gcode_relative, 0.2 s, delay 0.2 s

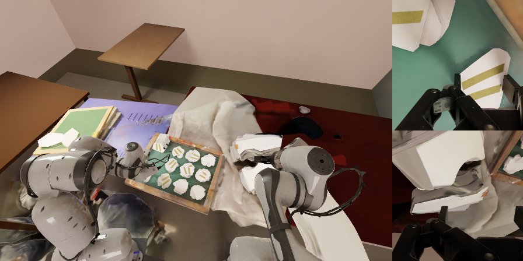R 348 -364 401, 49 2 -87, 2 100 3, 89. L 433 282 11, 0 -1 -100, -51 86 -1, 60. Camera -48 -64 1094, 62 3 -78, 3 -100 -1

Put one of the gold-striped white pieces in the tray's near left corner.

T2 G91 G1 X-1.8 Y0.5 Z4.5 A0.0 B0.0 C0.0 S26.5
